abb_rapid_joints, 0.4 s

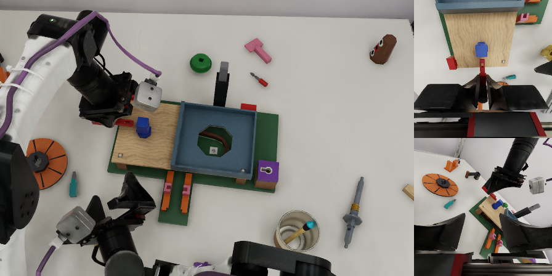R joints 78 130 68 65 55 -38, 254 166 103, 92 39 1, 31 -75 58, 89. L joints -13 123 113 -78 23 84, 404 177 104, -6 -39 -92, -99 13 1, 18. Camera -12 22 863, 44 -4 -90, -1 -100 4
T_ROB_R: MoveAbsJ [78.4,130.3,68.3,64.6,55.3,-38.3], vmax, fine, tool0;
T_ROB_R: g_MoveTo 89.4;
T_ROB_L: MoveAbsJ [-13.1,123.0,113.1,-77.8,22.9,83.8], vmax, fine, tool0;
T_ROB_L: g_MoveTo 17.6;

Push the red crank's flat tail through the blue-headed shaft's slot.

T_ROB_R: g_MoveTo 91.0;
T_ROB_L: MoveAbsJ [-14.2,122.1,112.2,-76.6,21.8,83.2], vmax, fine, tool0;
T_ROB_L: g_MoveTo 0.0;
